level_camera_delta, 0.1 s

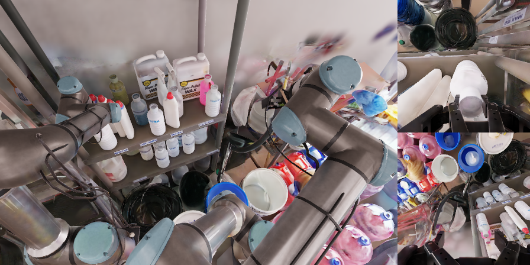R 280 553 487, -2 87 48, -100 0 -3, 88. L -484 877 662, -7 98 19, -94 0 -35, 42. Camera 1079, 2 82 57, 100 -2 0

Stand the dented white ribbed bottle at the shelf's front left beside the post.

L500504500500500500461
